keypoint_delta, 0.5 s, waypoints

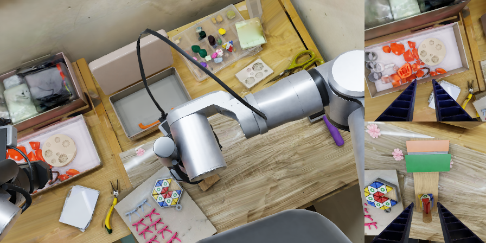R 37 900 97, 0 100 0, 79 0 62, 45. L -329 845 84, -6 94 34, 99 0 15, 30. Camera 957, 0 97 22, 100 0 0

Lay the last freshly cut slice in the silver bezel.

R502519498496499497503500503 L500500500495500499504500501
